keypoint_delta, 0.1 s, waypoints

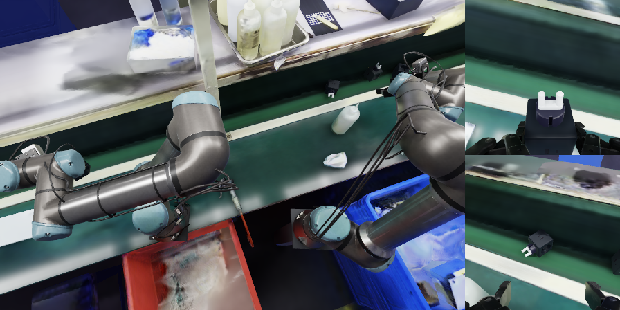R 639 801 660, -39 75 53, 80 -1 61, 88. L -604 785 286, -14 91 40, 86 -9 50, 58. Camera 1018, -2 92 39, 100 2 0

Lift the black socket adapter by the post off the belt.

R559558557507498522520499502 L423530488400499470488487489
